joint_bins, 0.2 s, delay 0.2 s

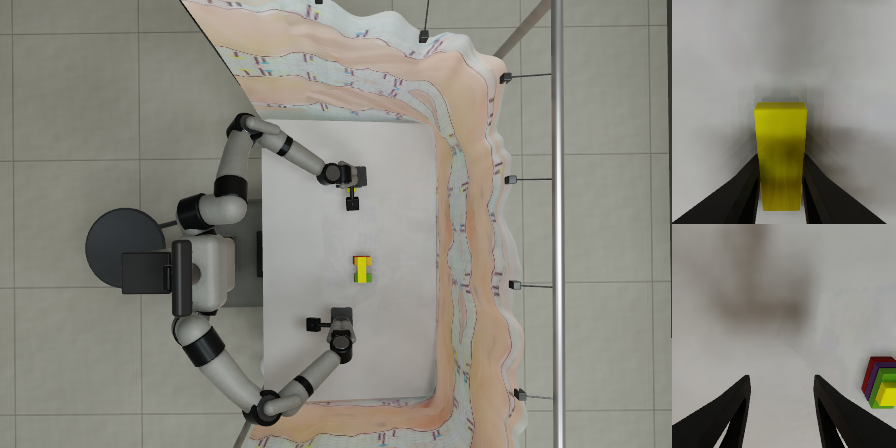R joints -71 47 -90 -90 -49 -40 -40, 375 -181 105, 1 0 -100, -1 100 0, 44. L joints -18 58 -40 -108 -29 32 -66, 404 282 14, 0 0 -100, -100 -6 0, 28. Camera 373 119 1991, -1 1 -100, 100 0 -1

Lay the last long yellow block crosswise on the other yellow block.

128 128 128 128 128 128 128 126 121 134 124 119 128 122 121 0
